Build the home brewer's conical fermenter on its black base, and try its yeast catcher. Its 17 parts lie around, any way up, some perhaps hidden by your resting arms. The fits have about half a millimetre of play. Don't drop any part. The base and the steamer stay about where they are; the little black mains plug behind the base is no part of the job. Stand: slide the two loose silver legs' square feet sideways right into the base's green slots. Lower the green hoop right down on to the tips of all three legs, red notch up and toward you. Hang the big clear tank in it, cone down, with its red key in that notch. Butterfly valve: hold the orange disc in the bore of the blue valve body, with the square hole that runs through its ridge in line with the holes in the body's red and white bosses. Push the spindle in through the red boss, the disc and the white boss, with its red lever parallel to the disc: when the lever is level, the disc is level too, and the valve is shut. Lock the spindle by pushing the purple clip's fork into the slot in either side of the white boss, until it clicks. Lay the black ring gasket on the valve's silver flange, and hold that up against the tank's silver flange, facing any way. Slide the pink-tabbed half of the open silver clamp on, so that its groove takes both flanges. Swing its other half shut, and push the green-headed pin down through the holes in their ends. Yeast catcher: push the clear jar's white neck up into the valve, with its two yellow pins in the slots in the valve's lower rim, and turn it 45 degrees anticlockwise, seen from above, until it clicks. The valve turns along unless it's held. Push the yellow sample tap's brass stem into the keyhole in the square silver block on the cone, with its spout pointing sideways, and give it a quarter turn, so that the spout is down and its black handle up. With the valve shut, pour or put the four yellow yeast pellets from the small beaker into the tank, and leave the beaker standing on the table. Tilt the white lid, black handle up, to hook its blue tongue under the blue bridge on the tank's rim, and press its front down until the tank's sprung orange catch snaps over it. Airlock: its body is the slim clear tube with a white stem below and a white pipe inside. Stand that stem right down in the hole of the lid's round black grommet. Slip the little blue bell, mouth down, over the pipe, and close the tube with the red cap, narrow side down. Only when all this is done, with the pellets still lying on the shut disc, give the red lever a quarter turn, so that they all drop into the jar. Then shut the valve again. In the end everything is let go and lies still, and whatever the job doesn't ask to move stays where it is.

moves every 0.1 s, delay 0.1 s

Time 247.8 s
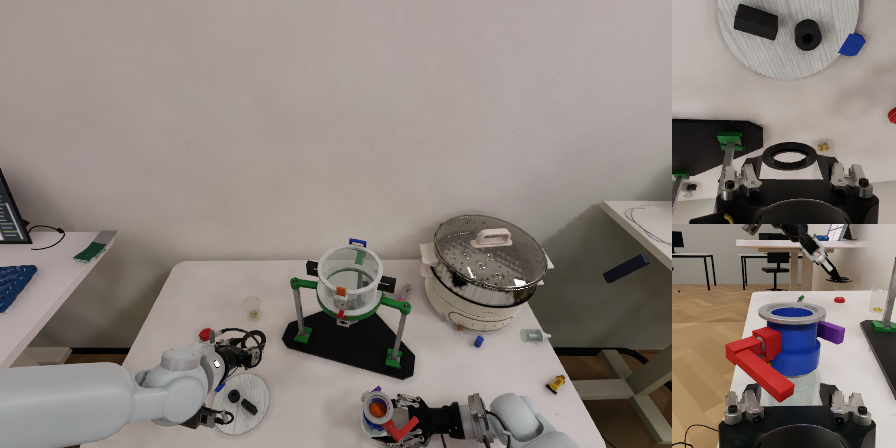C540 R514704316406533509510500599063e600637230 L448684353519571568404500527062e367577273

L522497492500506500490
L528498490500509500490
L532498488500510500490
L531498488500510500490
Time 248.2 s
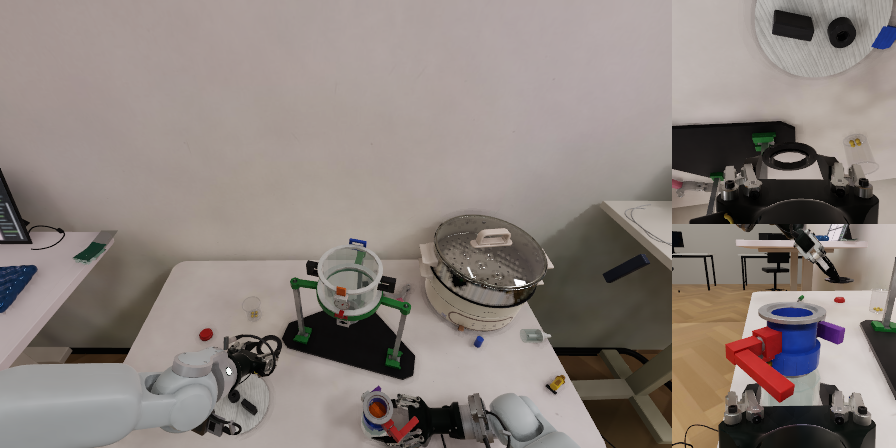C540 R514704316406533509510500599063e600637230 L458683349526571565407500537062e369577276

L534497487500511500490e505507506
L534497487500511500490e505508506
L535497487500511499490
L535497487500511499490
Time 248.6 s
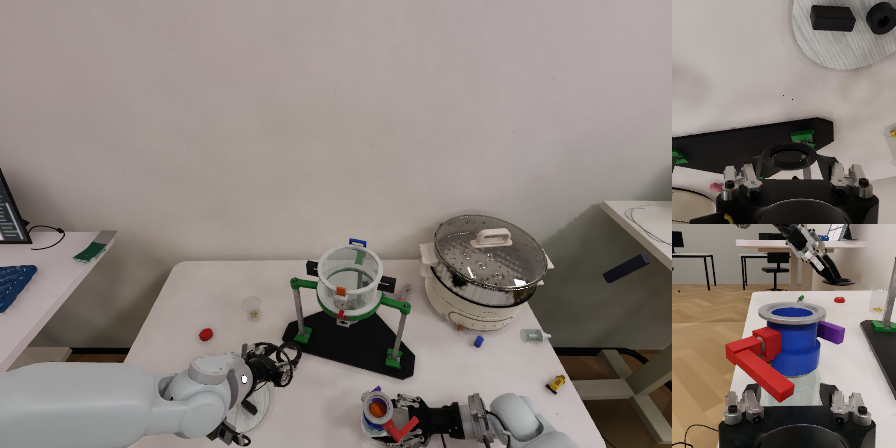C540 R514704316406533509510500599063e600637230 L471682343536571561414500551062e371579279

L534497487500510500490
L534495487501511500490
L535494487501511500490
L533495487500510500490
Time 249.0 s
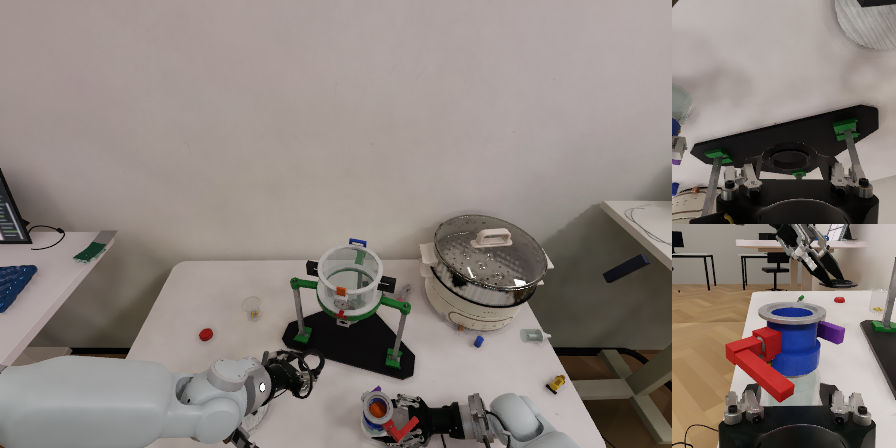C540 R514704316406533509510500599063e600637230 L485681338544571555422499563062e376580284

L534494487500511499490e510505510
L534493488500511499490e510505509
L532493489500510500490
L533493489501510500490
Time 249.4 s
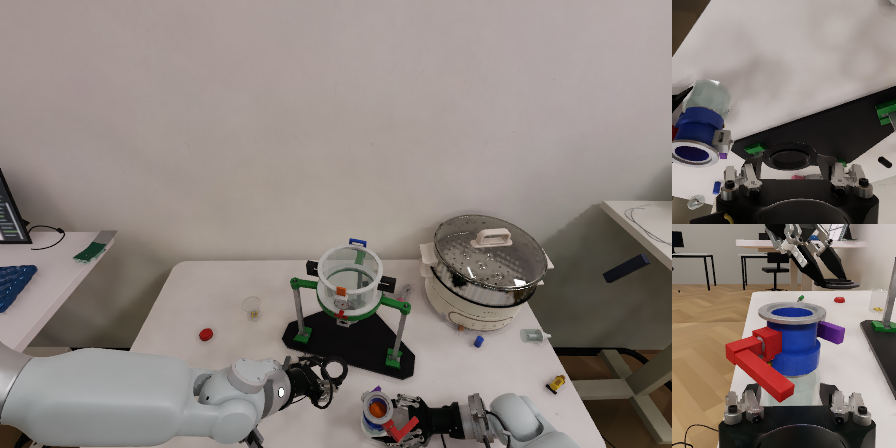C540 R514704316406533509510500599063e600637230 L498678332552571547433500574062e380581289

L533492490501510500490
L531493490500510500490
L529493492501509500490
L527495492501509500490e513504509
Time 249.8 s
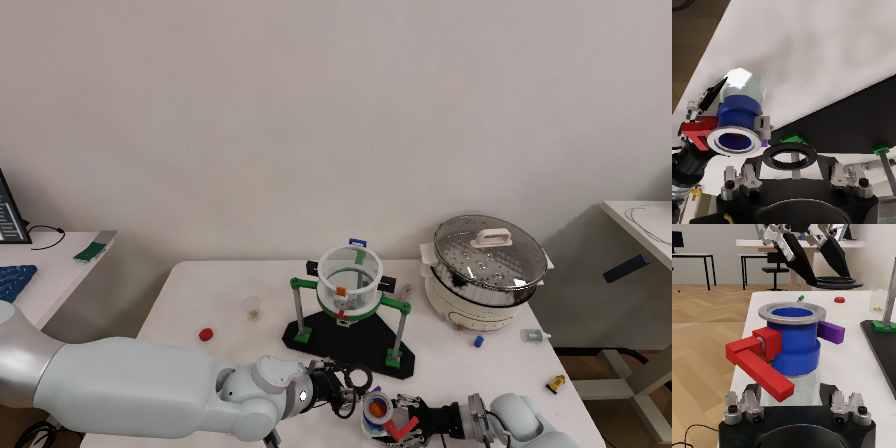C540 R514704316406533509510500599063e600637230 L511676327558571540444500583062e387582294

L528495491500509500490e514505509
L526496492500508499490
L517497495500505499490
L513500497500504500490
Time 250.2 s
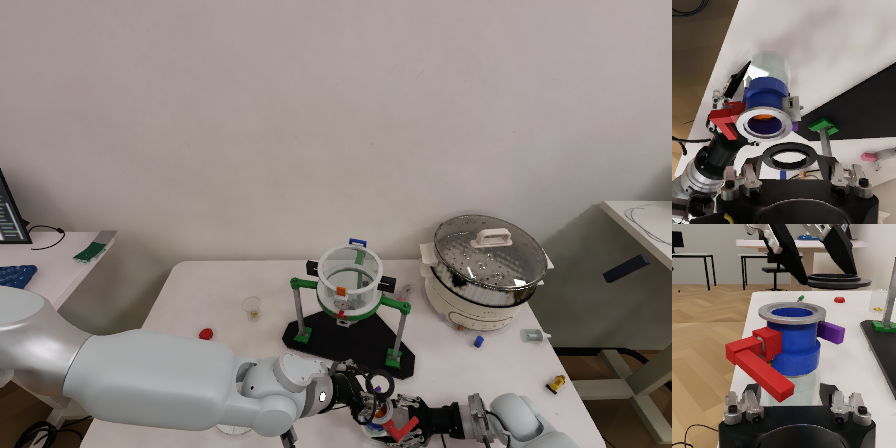C540 R514704316406533509510500599063e600637230 L521674322563570533453500588062e392583298

L514500497501504500490
L515499496501505500490
L511500497500504500490
L508500499
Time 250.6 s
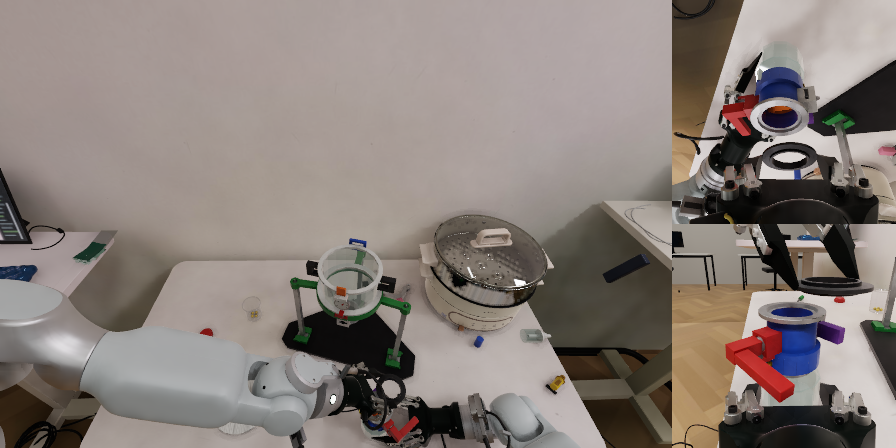C540 R514704316406533509510500599063e600637230 L526675320565570529459500591062e396584300

L507500500501502500490
L507500500501502500490
L506500499500502501490
L506500498500503501490
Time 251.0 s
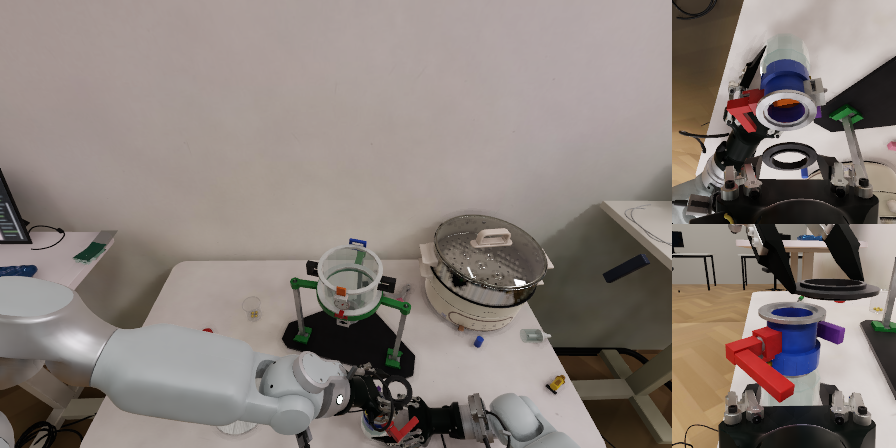C540 R514704316406533509510500599063e600637230 L529675319565570528461500592062e398584301

L505499500
L502500502
hold
hold
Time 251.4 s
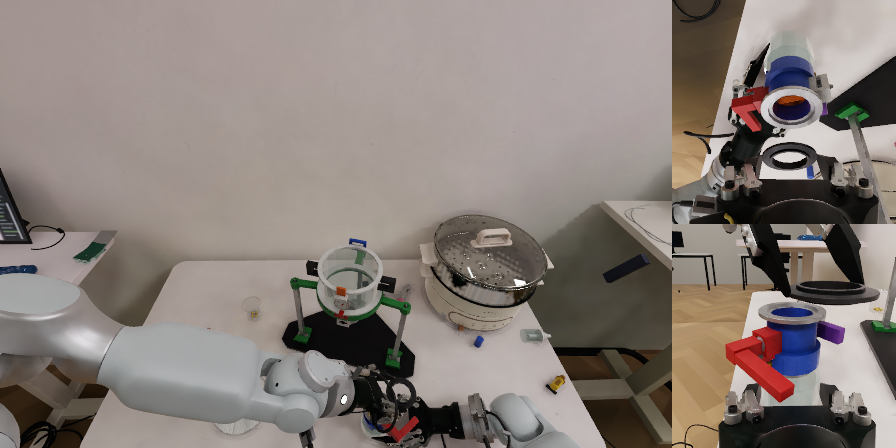C540 R514704316406533509510500599063e600637230 L530675319566570527463500593062e398584301

L499500502
L499500502
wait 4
L489502496
L479503492
L483503492
L488502492
L488501492
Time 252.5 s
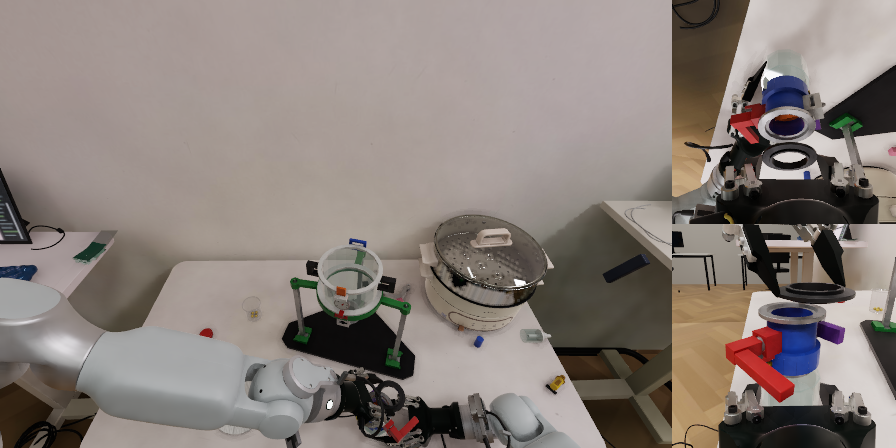C540 R514704316406533509510500599063e600637230 L524676317566570527463499593062e394583299

L485503492
L492501494
L494502496499500500490
L495502496
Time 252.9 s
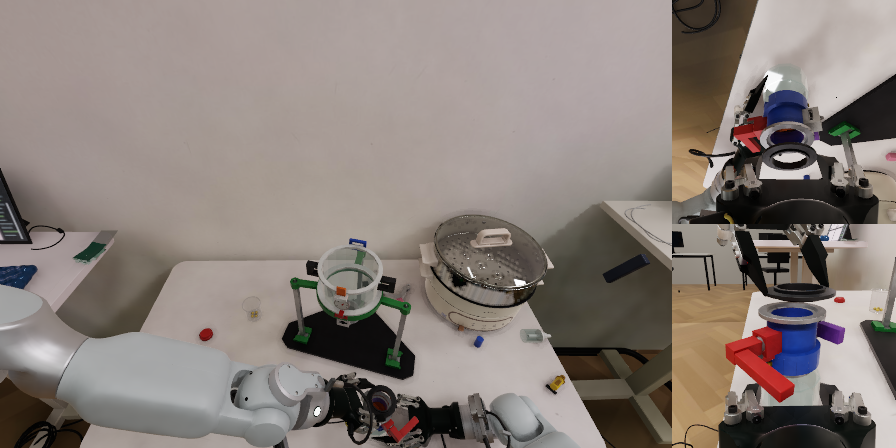C540 R514704316406533509510500599063e600637230 L519677315566571527463500593062e390582297

L496501497
L498501497
L499502498
L499503499
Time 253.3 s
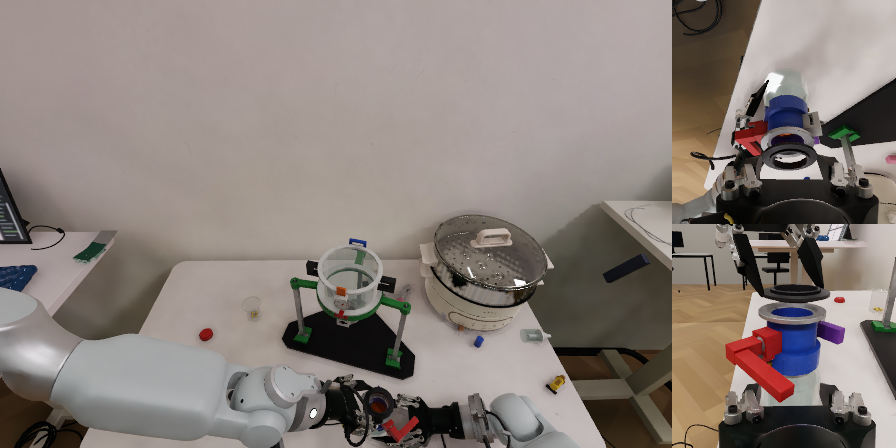C540 R514704316406533509510500599063e600637230 L518677315566571527463500593062e389582296

L500503499
L500503498
L500503498
L500504498
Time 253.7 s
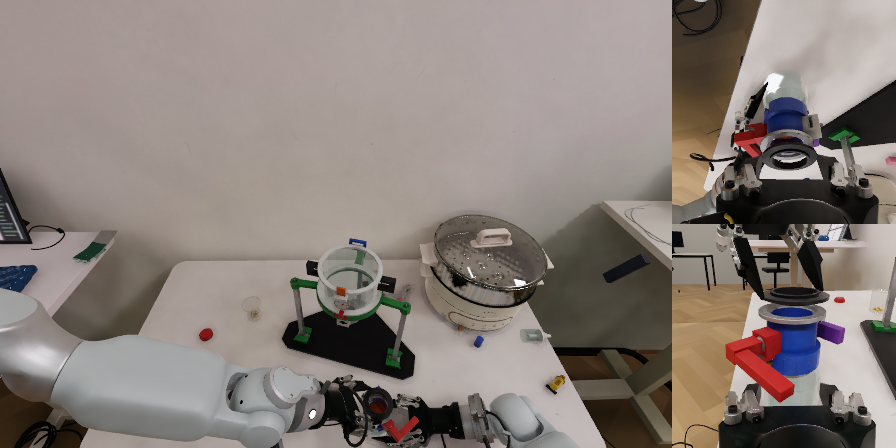C540 R514704316406533509510500599063e600637230 L518678315566571527463500593062e389582296

L501504499
L501505498
L501505498
L500504498
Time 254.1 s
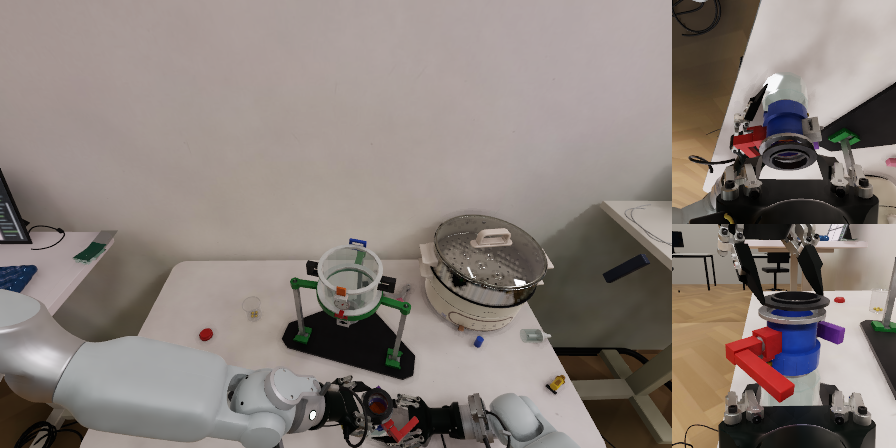C540 R514704316406533509510500599063e600637230 L518680315566571527463499593062e390583296

L501502498
L501501498
L501501498
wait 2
L501498499
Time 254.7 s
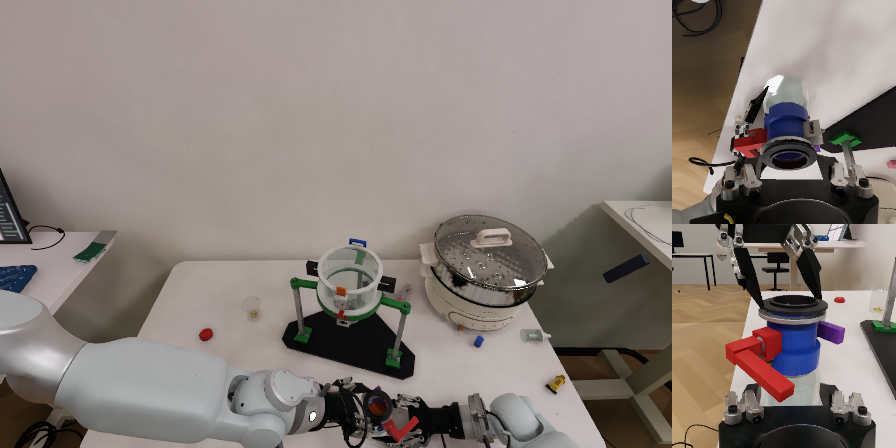C540 R514704316406533509510500599063e600637230 L518680314566571526463500593062e390583296

L500495500
L500497500
L500500501
hold
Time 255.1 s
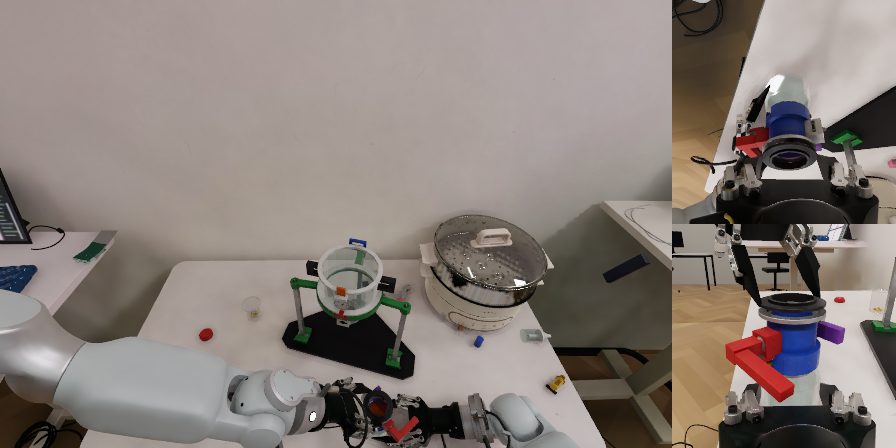C540 R514704316406533509510500599063e600637230 L518680314566571526463500593062e390583296

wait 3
L501502500
L501503500
L500502500
hold
hold
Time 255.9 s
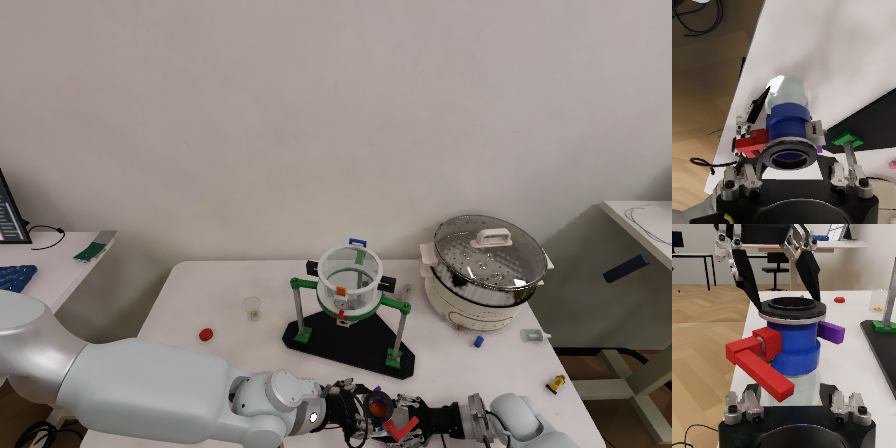C540 R514704316406533509510500599063e600637230 L518680314566571526463500593062e390583296

hold
L500500500500500501514
L500500500500500501510
L501500500500500500508
hold
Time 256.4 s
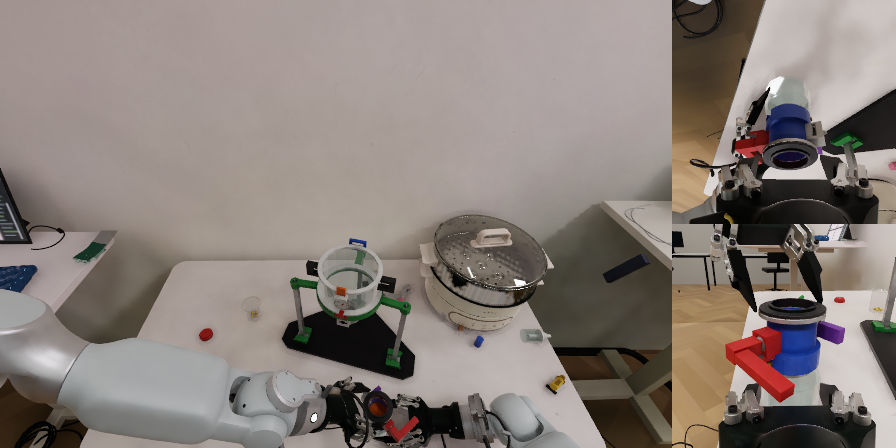C540 R514704316406533509510500599063e600637230 L518681314565571526463500593070e390583296

hold
hold
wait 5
R500500501500500500514 L494494498
R500500500500500500514 L490489496
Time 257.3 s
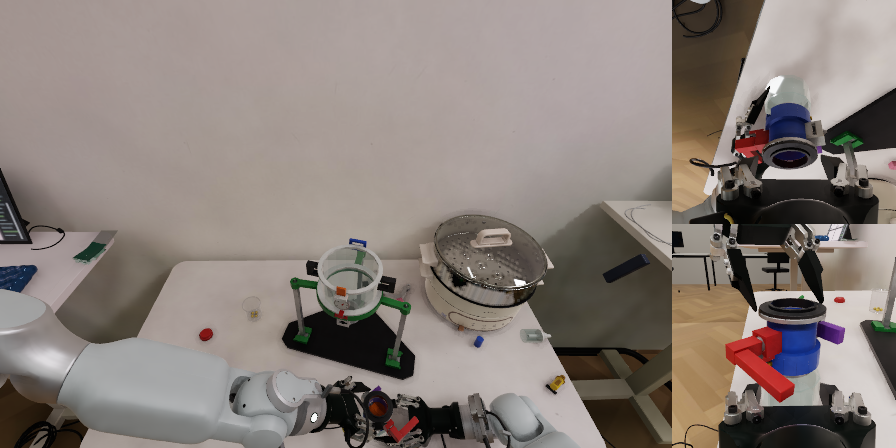C540 R514704316406533509510500599063e600637230 L518680314565571526463500593070e389583296

R500500500500500500513 L489487495
R500498502501501500505 L495492495
R500499502 L495494496
L495494496
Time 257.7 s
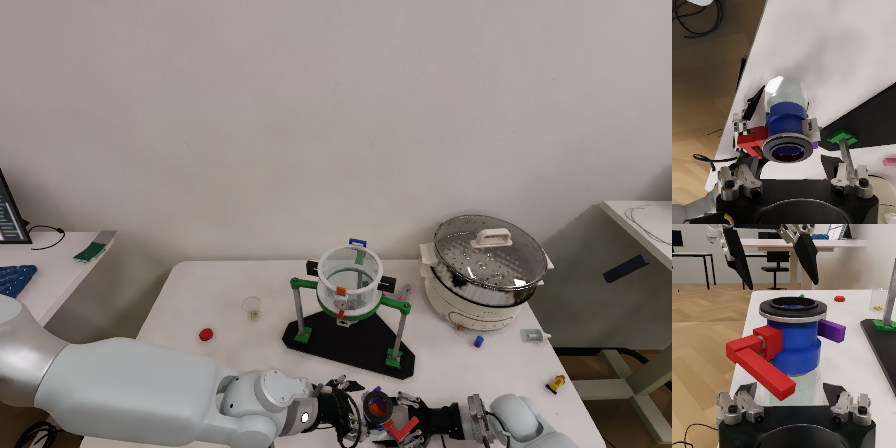C540 R514704315406533510510500599076e600637230 L515676313565571527463500593070e386580294

L494494497
L495494497
L494495497
L495495496
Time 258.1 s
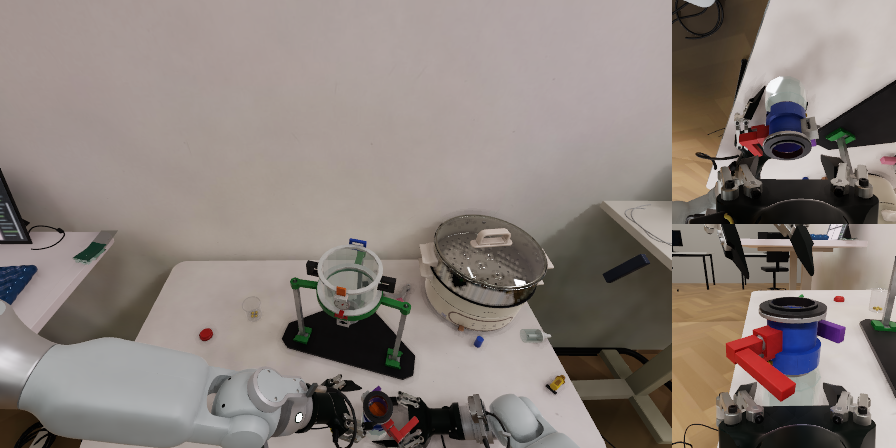C540 R514704316406533510511500599076e600637230 L512674312565571527462500593070e384579292

L496496496
Re504497503 L498497498
Re504497503
hold
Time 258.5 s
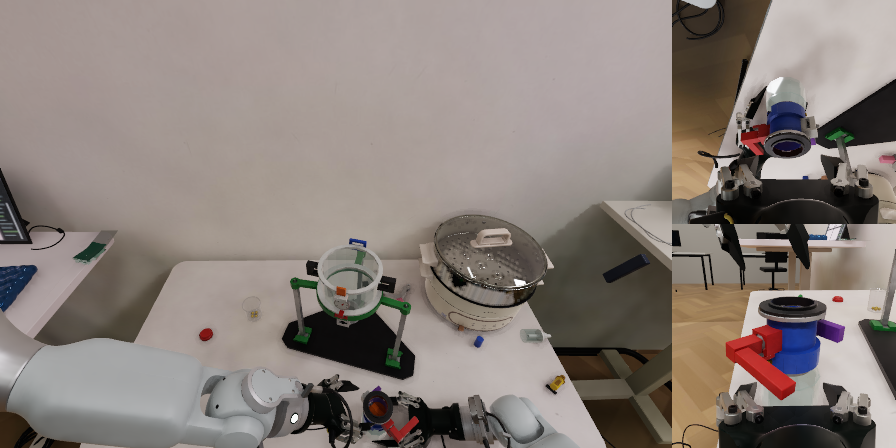C540 R515704315406533510511500599076e600637230 L511673312565571527463500593070e383578292

R499498501
hold
hold
hold
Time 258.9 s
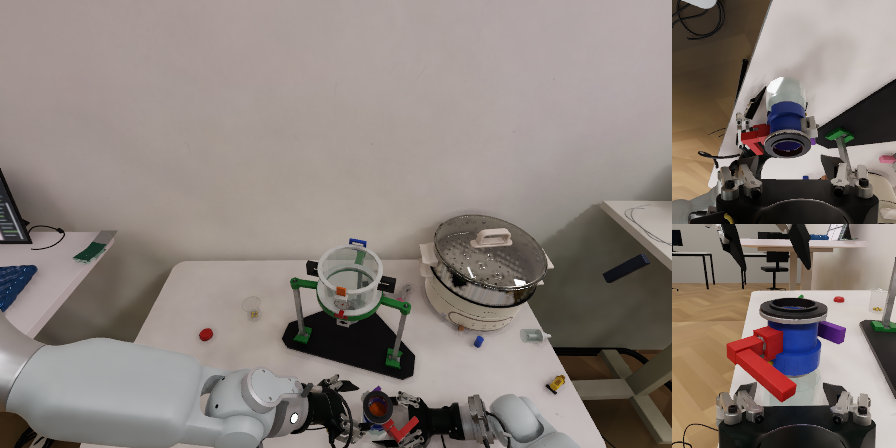C540 R514704316406533510510499599076e601636230 L511673312565571527463500593070e383578292

hold
R514495499
R529491498
R531492498
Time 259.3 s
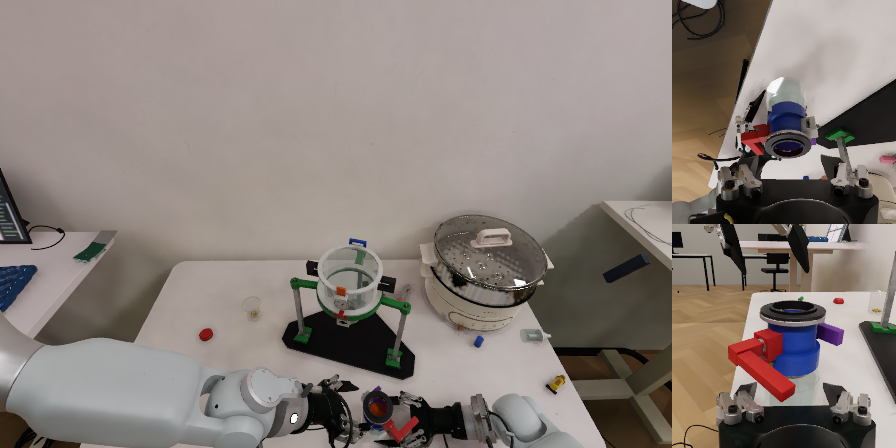C540 R519701315406532510510499599076e603635230 L511673312565571526463500593070e383578292

R532496499
R535498499
R536500502
R530495514498503497500e514486509
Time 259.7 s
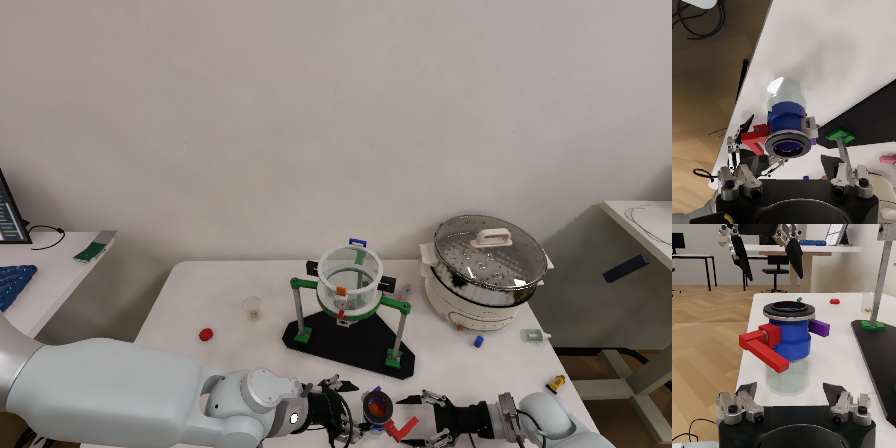C540 R531700315406533510510500599076e608631230 L511673312565571526463500593070e383578292

R524490524497505496500e514484513
R522488526498504496500
R518488529497506495500
R515489532495508494500
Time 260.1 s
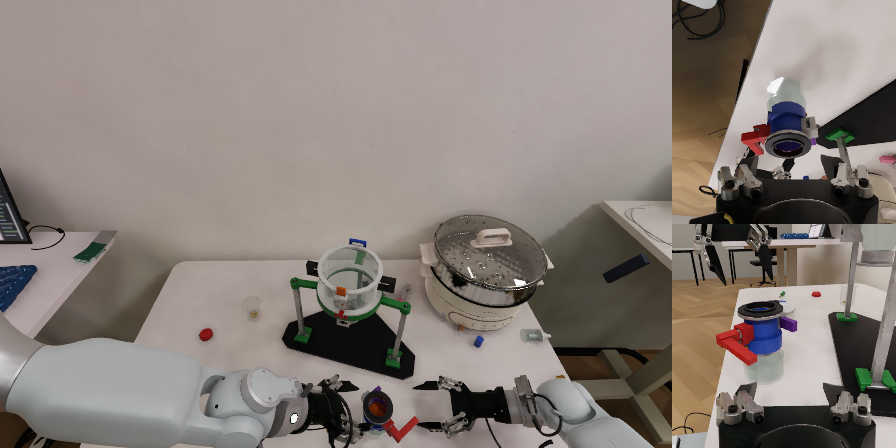C540 R540697325409539515518505598076e612626233 L511673312565571526463500593070e383578292

R512488530496508494500
R511488531496509493500
R511490533495510492500
R509490528496507494500
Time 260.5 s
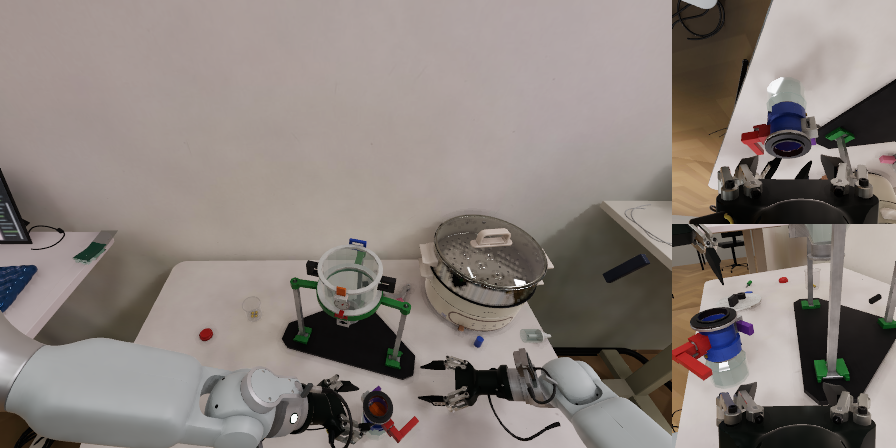C540 R545693337416549523532510594076e614623236 L511673312565571526463500593070e383578292

R508491529496508494500
R508493534494511492500
R504493524496507494500
R502492525496507494500
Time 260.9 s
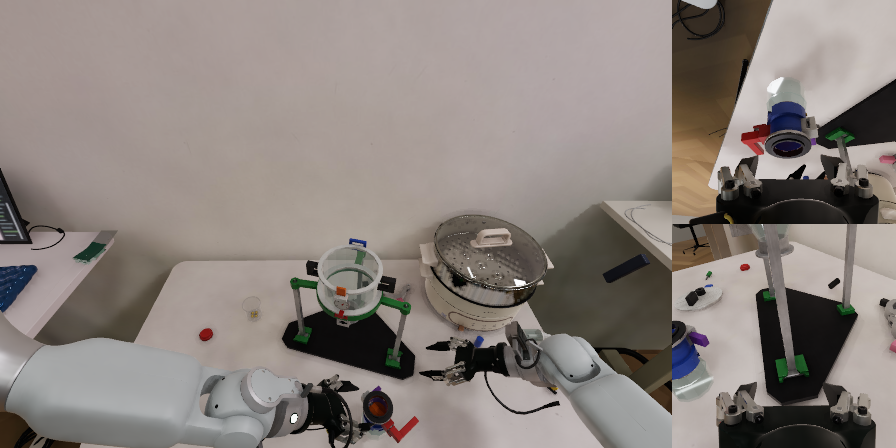C540 R548690348424558529544514589076e614622240 L511673312565571526463500593070e383578292

R503497530493511492500
R498492536494513491500
R495492536494513491500
R492492534493512492500
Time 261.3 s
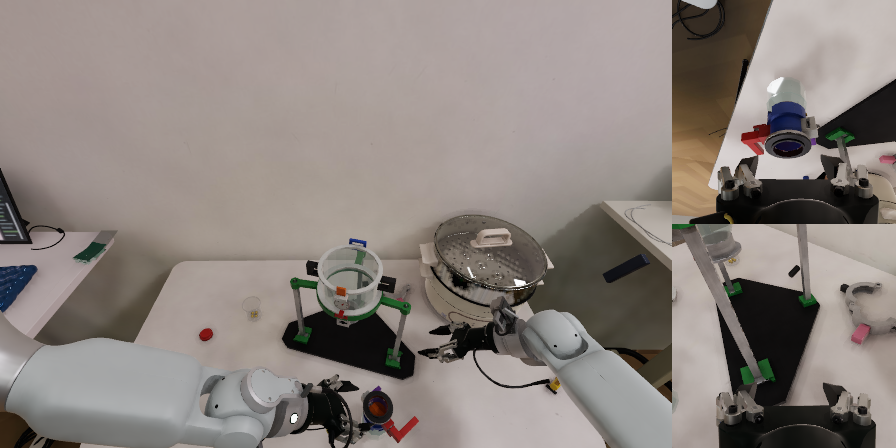C540 R551691360439571534562516576076e613621247 L511673312565571526463500593070e383578292

R491492533493512492500e488498531
R491492532494512491500e512456545
R492493529493511491500
R507497526491512487500e515406566
